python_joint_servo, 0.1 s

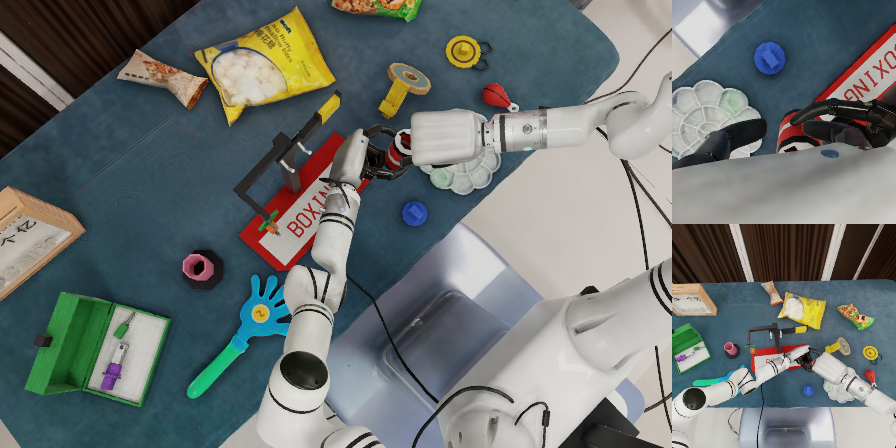R joints 42 -55 10 -118 -76 40 -40, 349 -143 167, 1 15 -99, 63 77 13, 31, tips 1 99 120, -13 127 147, -18 69 92, -34 75 80, -51 77 69. L joints -76 -110 -12 -49 86 30 -66, 393 -147 118, -52 -83 -20, 86 -50 -13, 50, tips 0 92 125, 16 136 147, 20 69 88, 37 74 78, 53 77 69. Camera 256 158 1052, 13 -14 -98, -69 -73 1
right.servo_j([0.730, -0.967, 0.175, -2.059, -1.329, 0.704, -0.693])
right.gripper.move(0.031)
right.move_thumb(0.001, 0.099, 0.120)
right.move_index(-0.013, 0.127, 0.147)
right.move_middle(-0.018, 0.069, 0.092)
right.move_ring(-0.034, 0.075, 0.080)
right.move_little(-0.051, 0.077, 0.069)
left.servo_j([-1.328, -1.923, -0.210, -0.864, 1.500, 0.521, -1.152])
left.gripper.move(0.050)
left.move_thumb(0.000, 0.092, 0.125)
left.move_index(0.016, 0.136, 0.147)
left.move_middle(0.020, 0.069, 0.088)
left.move_ring(0.037, 0.074, 0.078)
left.move_little(0.053, 0.077, 0.069)

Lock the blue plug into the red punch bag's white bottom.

right.servo_j([0.743, -0.974, 0.133, -1.961, -1.629, 0.669, -0.510])
right.gripper.move(0.037)
right.move_thumb(0.001, 0.100, 0.119)
left.gripper.move(0.000)
